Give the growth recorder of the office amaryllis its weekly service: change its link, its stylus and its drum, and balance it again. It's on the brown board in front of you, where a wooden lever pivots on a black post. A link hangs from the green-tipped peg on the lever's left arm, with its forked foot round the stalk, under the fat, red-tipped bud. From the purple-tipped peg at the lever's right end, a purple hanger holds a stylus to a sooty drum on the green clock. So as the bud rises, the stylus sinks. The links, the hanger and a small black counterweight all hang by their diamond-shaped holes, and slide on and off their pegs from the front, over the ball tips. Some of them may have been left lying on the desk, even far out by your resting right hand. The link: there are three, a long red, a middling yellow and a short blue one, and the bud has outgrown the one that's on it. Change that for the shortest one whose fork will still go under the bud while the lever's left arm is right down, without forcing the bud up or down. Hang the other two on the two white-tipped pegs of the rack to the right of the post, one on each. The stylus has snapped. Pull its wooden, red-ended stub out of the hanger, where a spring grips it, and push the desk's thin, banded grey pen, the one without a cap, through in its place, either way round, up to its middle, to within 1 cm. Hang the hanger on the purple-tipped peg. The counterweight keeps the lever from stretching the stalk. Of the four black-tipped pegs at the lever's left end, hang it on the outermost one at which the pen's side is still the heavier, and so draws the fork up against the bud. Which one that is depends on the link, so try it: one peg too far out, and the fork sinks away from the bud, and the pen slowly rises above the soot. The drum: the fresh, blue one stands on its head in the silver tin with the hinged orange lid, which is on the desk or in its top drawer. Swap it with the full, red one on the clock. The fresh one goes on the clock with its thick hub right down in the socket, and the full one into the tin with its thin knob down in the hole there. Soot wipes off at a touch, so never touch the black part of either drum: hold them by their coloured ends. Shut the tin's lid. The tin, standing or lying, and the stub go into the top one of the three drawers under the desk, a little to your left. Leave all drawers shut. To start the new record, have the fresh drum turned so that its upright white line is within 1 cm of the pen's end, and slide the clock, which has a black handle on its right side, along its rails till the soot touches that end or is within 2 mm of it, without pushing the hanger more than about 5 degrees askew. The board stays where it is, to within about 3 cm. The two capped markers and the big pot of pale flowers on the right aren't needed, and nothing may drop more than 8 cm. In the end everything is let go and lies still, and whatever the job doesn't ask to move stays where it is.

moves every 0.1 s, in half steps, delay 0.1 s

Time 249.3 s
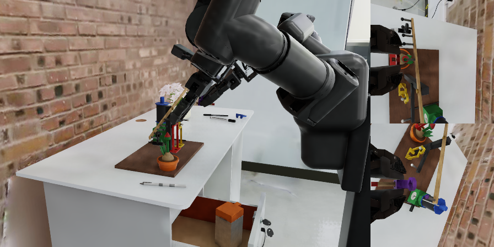C516 R515562535425566497485487598018e622493590 L489562482448583519534500594022e514495385

R547536503509472491490e545522504
R532524501505484493490e526514502
R513508503e510506502
hold
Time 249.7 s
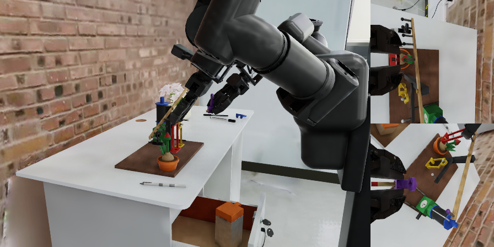C516 R522567535429570490471484594018e629496590 L489562482448583519534500594022e514495385

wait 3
Re503502501
R496500502498498501490e504500498
R490498503495496503490e509494495
R484494508493496504490e512488492
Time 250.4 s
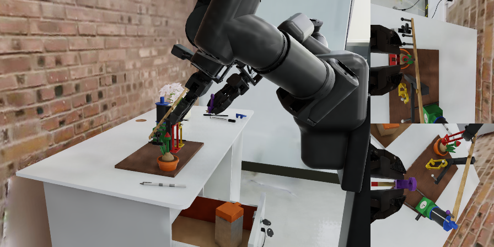C516 R521567535429569487469485594018e630495590 L489562482448583519534500594022e514495385

R482492514492496502490e514484488
R483490520490494503490e518482486
R484488526491492505490e526482484
R490488532491490505490e529484483
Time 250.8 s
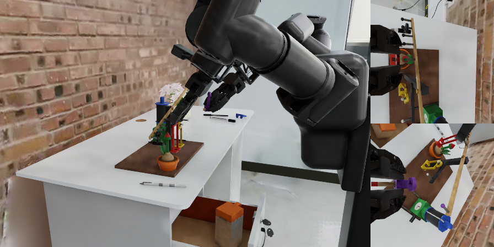C516 R518565538428566478463491592018e634492587 L489562482448583519534500594022e514495385

R495486539491490505490e534484478
R503484546493490504490e537486476
R514482549495488503490e542488476
R523484553495488503490e545492474
